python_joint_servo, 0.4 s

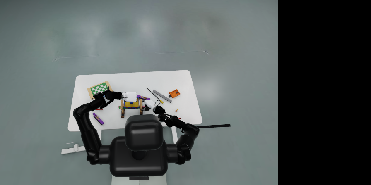R joints 42 -24 21 87 -86 -6 -26, 423 -26 59, -1 87 -50, 100 1 0, 43, tips -45 117 186, -46 179 203, -49 123 148, -68 130 138, -88 137 128. L joints -89 26 12 -70 120 11 -33, 432 55 159, 0 1 -100, 0 -100 -1, 22, tips 36 112 189, 39 172 200, 43 125 148, 65 130 140, 85 134 133. Camera -90 -7 1309, 47 0 -88, -1 -100 0
right.servo_j([0.731, -0.414, 0.370, 1.511, -1.502, -0.096, -0.455])
right.gripper.move(0.043)
right.move_thumb(-0.045, 0.117, 0.186)
right.move_index(-0.046, 0.179, 0.203)
right.move_middle(-0.049, 0.123, 0.148)
right.move_ring(-0.068, 0.130, 0.138)
right.move_little(-0.088, 0.137, 0.128)
left.servo_j([-1.545, 0.450, 0.212, -1.224, 2.086, 0.198, -0.581])
left.gripper.move(0.022)
left.move_thumb(0.036, 0.112, 0.189)
left.move_index(0.039, 0.172, 0.200)
left.move_middle(0.043, 0.125, 0.148)
left.move_ring(0.065, 0.130, 0.140)
left.move_little(0.085, 0.134, 0.133)

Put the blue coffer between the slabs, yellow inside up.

right.gripper.move(0.000)
right.move_thumb(-0.045, 0.116, 0.186)
left.servo_j([-1.512, 0.441, 0.218, -1.202, 2.094, 0.244, -0.580])
left.gripper.move(0.000)
